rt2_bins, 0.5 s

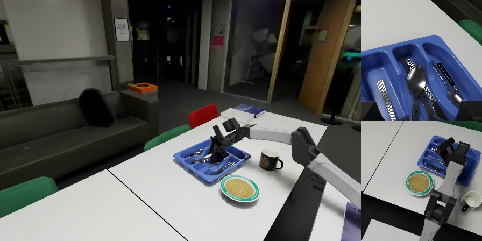R 663 9 51, 63 53 -57, 75 -60 27, 34. Camera 187 779 637, 62 -68 -39, -73 -68 2

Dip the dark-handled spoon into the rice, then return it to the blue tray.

0 128 129 121 127 131 128 137
